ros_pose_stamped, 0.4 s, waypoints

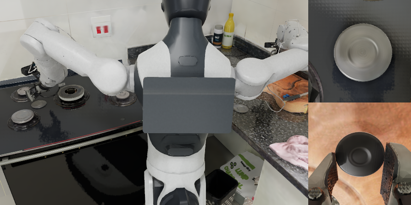R 499 -582 97, 28 -1 -96, 0 -100 1, 40. L 409 664 45, 44 56 -70, 76 -65 -3, 87. Camera -937 144 856, 83 -4 -55, -5 -100 0
right_pose: {position: {x: 0.4990, y: -0.5824, z: 0.0969}, orientation: {x: 0.990, y: -0.001, z: 0.141, w: 0.005}}
right_gripper: {position: 0.0402}
left_pose: {position: {x: 0.4089, y: 0.6641, z: 0.0454}, orientation: {x: -0.839, y: -0.381, z: -0.346, w: 0.178}}
left_gripper: {position: 0.0870}

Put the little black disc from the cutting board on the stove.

right_pose: {position: {x: 0.5023, y: -0.5819, z: 0.1058}, orientation: {x: 0.989, y: 0.002, z: 0.148, w: -0.001}}
right_gripper: {position: 0.0294}
left_pose: {position: {x: 0.4087, y: 0.6641, z: 0.0454}, orientation: {x: -0.838, y: -0.384, z: -0.346, w: 0.175}}
left_gripper: {position: 0.0880}
